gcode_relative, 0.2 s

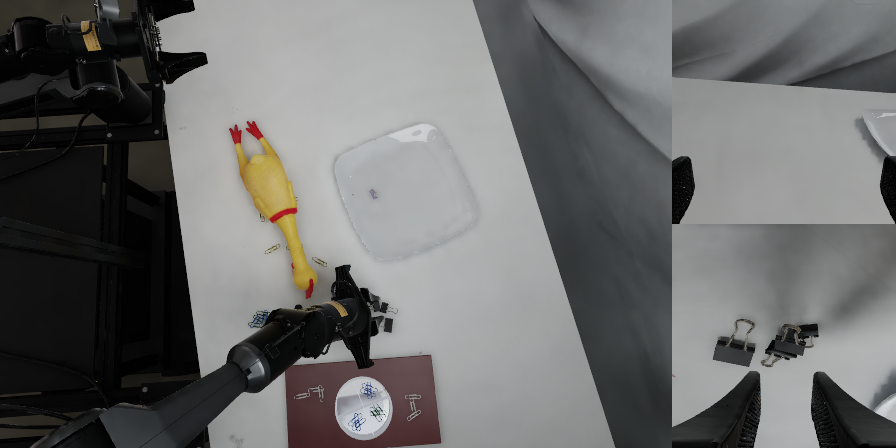R 380 -188 49, 55 1 -84, -1 100 0, 27. L 182 309 196, 98 5 -18, 6 -100 5, 100. Camera 319 -160 757, 4 19 -98, 98 -21 0

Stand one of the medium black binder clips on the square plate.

T1 G91 G1 X-3.8 Y1.0 Z-8.6 A0.0 B-0.1 C0.1 S26.6
